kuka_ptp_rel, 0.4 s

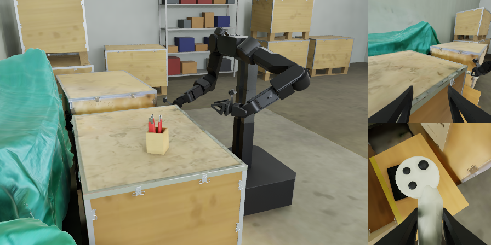R joints 2 28 32 -94 -40 -56 30, 461 -315 -147, 55 -30 -78, -46 -89 1, 32. L joints -40 -68 -5 108 40 -18 42, 375 305 109, 71 -70 8, -70 -71 0, 49. Torso joints 118. Base. Camera 1114 1854 628, -32 -88 -34, -94 34 0

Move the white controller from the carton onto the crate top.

R: PTP_REL {A1 -1.41, A2 7.10, A3 3.91, A4 -10.44, A5 2.67, A6 -0.64, A7 9.48}
R: GRIP(14.9)
L: GRIP(50.4)
